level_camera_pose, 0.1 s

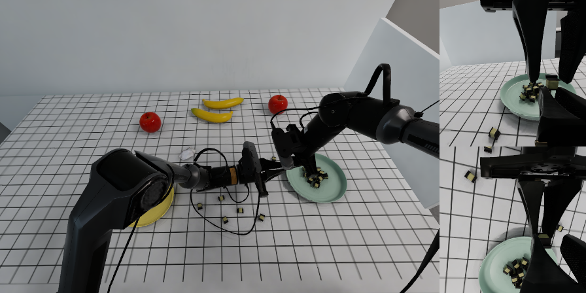R 174 458 308, -21 97 10, -17 -14 98, 30. L 163 487 309, 98 4 17, 16 14 -98, 12. Camera 583, -2 78 63, 100 3 0
R544614327479597510483486598030 L541622327598504517516514402012

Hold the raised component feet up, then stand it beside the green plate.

R552609320480597510491488599030 L538621327598503517517514402000
